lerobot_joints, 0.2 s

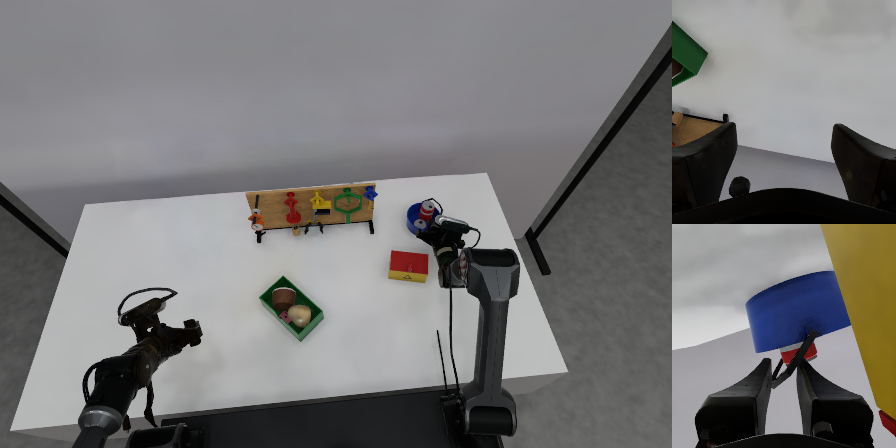R joints -13 143 -61 -5 -56 18, 537 -358 69, 94 -6 -34, 17 94 30, 20. L joints 1 53 -22 -1 28 -9, 223 309 202, 57 -1 -82, -17 98 -13, 72. Camera -89 -33 1042, 56 -3 -83, -8 -100 -2
{"right_j1.pos": -13.3, "right_j2.pos": 142.7, "right_j3.pos": -61.0, "right_j4.pos": -4.7, "right_j5.pos": -55.6, "right_j6.pos": 18.5, "right_grip.pos": 20, "left_j1.pos": 0.9, "left_j2.pos": 52.9, "left_j3.pos": -21.7, "left_j4.pos": -0.8, "left_j5.pos": 28.0, "left_j6.pos": -9.1, "left_grip.pos": 72}

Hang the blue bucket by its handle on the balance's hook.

{"right_j1.pos": -8.1, "right_j2.pos": 139.9, "right_j3.pos": -60.6, "right_j4.pos": 5.9, "right_j5.pos": -52.8, "right_j6.pos": 4.8, "right_grip.pos": 15, "left_j1.pos": 0.9, "left_j2.pos": 52.9, "left_j3.pos": -21.7, "left_j4.pos": -0.8, "left_j5.pos": 28.0, "left_j6.pos": -9.1, "left_grip.pos": 72}
